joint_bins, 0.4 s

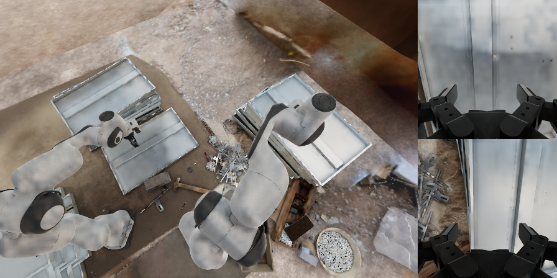R joints -42 8 3 -94 -5 118 -119, 511 -719 457, 18 -23 -96, 57 -77 29, 85. L joints -15 5 7 -131 0 135 2, 516 215 182, -1 2 -100, -81 -58 0, 85. Camera 161 -304 1171, 36 2 -93, 4 -100 0

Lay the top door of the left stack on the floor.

128 128 128 128 128 128 128 254 128 123 129 127 129 125 128 255
